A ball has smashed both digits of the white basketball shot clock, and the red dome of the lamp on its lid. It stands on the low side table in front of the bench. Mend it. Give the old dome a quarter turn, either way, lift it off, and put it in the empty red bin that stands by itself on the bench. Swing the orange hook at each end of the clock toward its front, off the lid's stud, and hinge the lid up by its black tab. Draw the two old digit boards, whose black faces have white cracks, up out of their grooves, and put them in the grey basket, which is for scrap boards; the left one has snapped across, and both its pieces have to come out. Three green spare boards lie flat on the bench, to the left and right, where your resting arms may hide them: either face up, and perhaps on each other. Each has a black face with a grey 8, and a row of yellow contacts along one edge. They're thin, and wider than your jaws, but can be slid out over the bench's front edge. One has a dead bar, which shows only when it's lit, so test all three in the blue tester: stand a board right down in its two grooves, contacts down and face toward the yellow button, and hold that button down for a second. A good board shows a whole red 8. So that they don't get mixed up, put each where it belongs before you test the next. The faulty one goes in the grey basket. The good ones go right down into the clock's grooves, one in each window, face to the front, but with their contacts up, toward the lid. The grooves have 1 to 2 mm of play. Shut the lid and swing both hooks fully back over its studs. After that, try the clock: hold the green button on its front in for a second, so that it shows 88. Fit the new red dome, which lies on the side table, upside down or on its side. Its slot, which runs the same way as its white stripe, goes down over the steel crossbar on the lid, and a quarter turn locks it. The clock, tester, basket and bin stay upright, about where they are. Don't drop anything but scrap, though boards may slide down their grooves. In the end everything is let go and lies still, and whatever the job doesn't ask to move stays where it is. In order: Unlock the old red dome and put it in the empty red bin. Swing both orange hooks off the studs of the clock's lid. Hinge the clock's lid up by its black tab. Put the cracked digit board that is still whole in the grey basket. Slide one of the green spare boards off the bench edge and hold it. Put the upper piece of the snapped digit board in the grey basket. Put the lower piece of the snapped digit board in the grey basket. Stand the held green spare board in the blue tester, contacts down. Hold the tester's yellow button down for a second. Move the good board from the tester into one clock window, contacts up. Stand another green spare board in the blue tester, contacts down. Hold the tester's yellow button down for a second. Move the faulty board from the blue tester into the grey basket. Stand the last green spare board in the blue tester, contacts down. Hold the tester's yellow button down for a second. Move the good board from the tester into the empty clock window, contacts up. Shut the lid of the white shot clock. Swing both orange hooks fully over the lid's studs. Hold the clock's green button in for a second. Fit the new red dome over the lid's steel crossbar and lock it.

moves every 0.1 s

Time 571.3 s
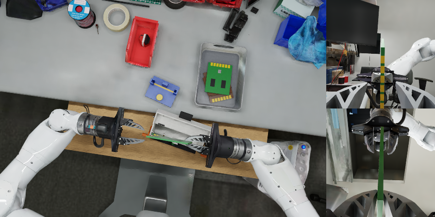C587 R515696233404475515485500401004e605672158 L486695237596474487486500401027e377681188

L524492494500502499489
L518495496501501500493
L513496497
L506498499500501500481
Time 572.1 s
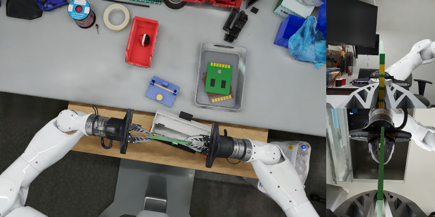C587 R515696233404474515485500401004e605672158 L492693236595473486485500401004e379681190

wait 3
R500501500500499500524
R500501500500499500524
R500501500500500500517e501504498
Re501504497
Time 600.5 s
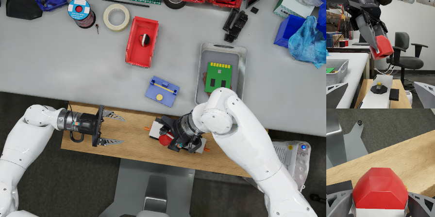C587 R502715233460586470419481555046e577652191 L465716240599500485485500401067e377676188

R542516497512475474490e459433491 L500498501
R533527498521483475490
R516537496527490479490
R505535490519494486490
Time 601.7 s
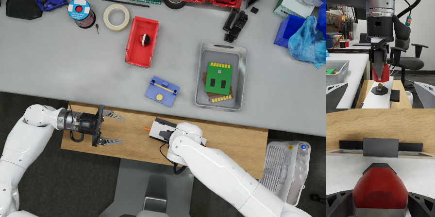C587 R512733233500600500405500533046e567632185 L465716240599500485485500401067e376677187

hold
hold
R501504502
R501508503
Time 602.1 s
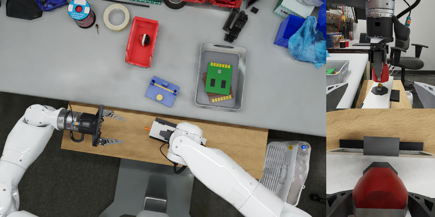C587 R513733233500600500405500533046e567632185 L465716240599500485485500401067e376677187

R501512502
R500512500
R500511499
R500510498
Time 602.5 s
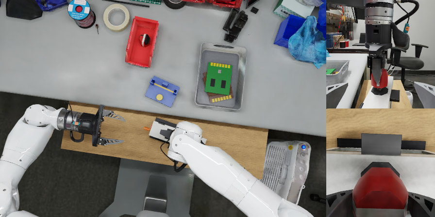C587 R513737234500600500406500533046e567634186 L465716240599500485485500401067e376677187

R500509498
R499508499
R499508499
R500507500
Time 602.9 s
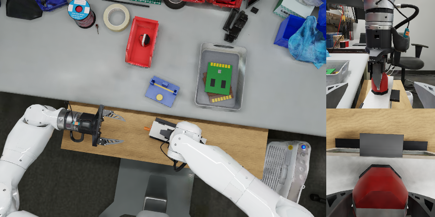C587 R513740234500600500406500533046e567635187 L465716240599500485485500401067e376677187

R500507500
R499504500
R499502499
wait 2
R500501499500508500490
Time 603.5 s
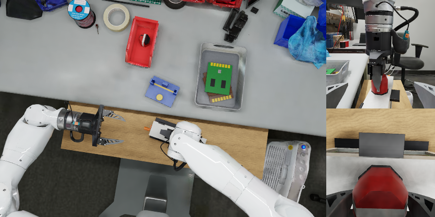C587 R513741234500600500406500535046e567635188 L465716240599500485485500401067e376677187

R499500499500515500490
R501500500500523500490
R501500500499530500490
R501500500499532500490
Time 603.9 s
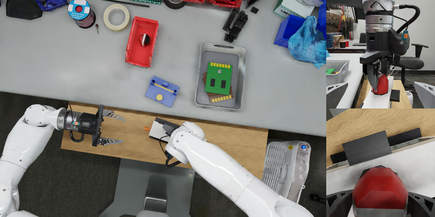C587 R512741233500600500425500566046e567635187 L465716240599500485485500401067e376677187

R501500500500532499490
R501500500500532499490e505505501
R500500500500532500490e507507501
R499500499500532501490
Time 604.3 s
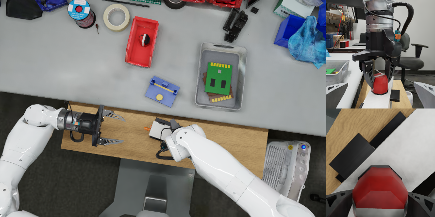C587 R513741234500600500465500594046e568636188 L465716240599500485485500401067e376677187

R499500500500532500490
R499500500500532500490
R499500500500531501490
R499500500500531501490
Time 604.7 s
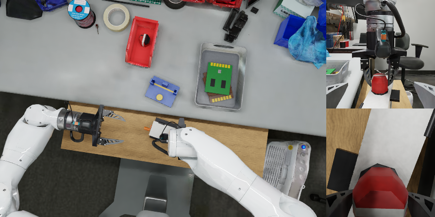C587 R513741234500600500512500599046e570638188 L465716240599500485485500401067e376677187

R498500499500532500490
R498501499500518500490e489485496
R501500500500506499490e491488497
hold
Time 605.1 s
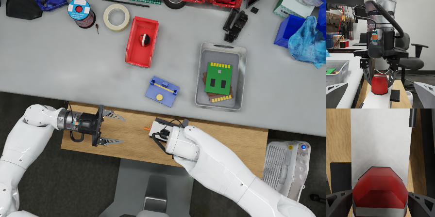C587 R513741234500600500533500594046e569636187 L465716240599500485485500401067e376677187

hold
hold
hold
R500500500500500500529
R500500500500500500529
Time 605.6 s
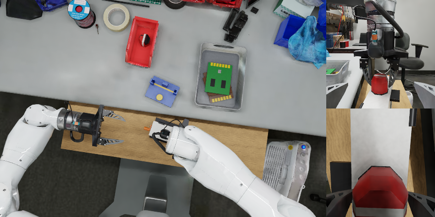C587 R513741234500600500533500594059e569636187 L465716240599500485485500401067e376677187

R500500500500500500525
R499500500500500500506
hold
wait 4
R500484500
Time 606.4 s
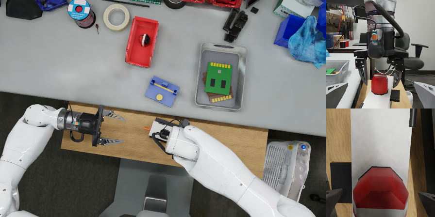C587 R513741233500600499533501594074e568635187 L465716240599500485485500401067e376677187

R501468500
R507459502
R514460501e493468472
R524462499e496468466
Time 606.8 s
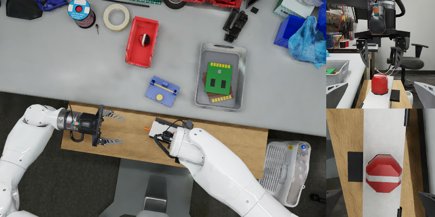C587 R516726232500600499532502595074e567627180 L465716240599500485485500401067e376677187

R534463499
R523478500
R508492500
hold
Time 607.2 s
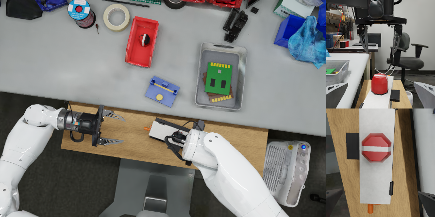C587 R523719232500600500533500594074e568621172 L465716240599500485485500401067e376677187

hold
hold
hold
hold
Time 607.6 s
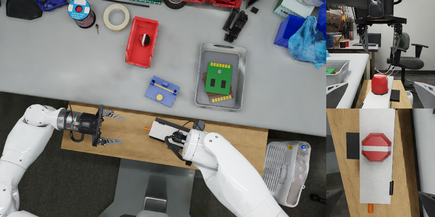C587 R523719232500600500533500594074e568621172 L465716240599500485485500401067e376677187

hold
hold
hold
hold
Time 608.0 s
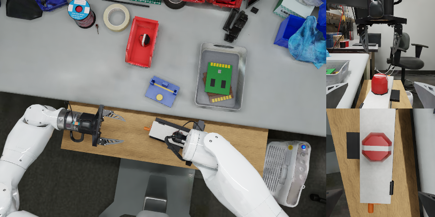C587 R523719232500600500533500594074e568621172 L465716240599500485485500401067e376677187

hold
hold
hold
hold
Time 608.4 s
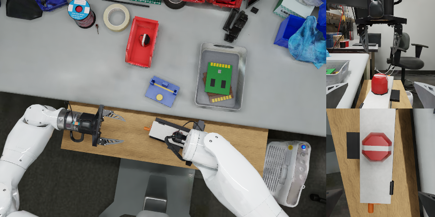C587 R523719232500600500533500594074e568621172 L465716240599500485485500401067e376677187

done
